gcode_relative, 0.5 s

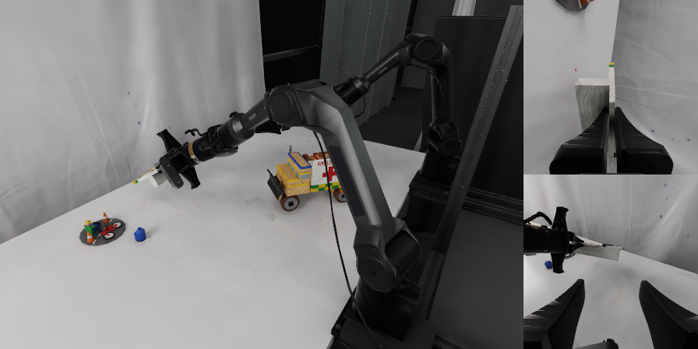R 448 3 197, 76 60 -23, 60 -79 -9, 55. L 595 241 119, 86 13 -49, 47 13 87, 5. Camera -47 715 497, 50 -73 -47, -83 -56 0

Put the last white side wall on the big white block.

T1 G91 G1 X10.6 Y-8.6 Z-5.8 A-8.7 B-6.6 C2.6 S55.7
T2 G91 G1 X0.1 Y-60.4 Z20.2 A2.2 B-4.7 C-8.9 S0.0
